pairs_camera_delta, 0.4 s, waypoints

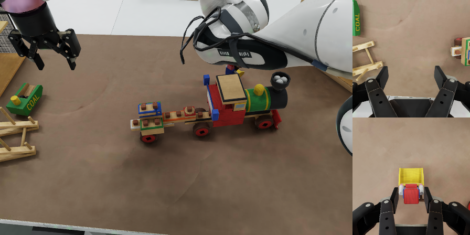R 182 -177 904, 29 39 88, 68 56 -47, 44. L -294 -125 681, 3 61 79, 100 1 -5, 78. Camera 703, -4 -61 -79

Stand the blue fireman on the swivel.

R: position x=+0 y=+2 z=+2 rotation rx=+0.0 ry=+0.1 rz=+0.1 grip=-40 | L: position x=+0 y=-1 z=+1 rotation rx=-0.6 ry=+0.1 rz=-0.3 grip=-1
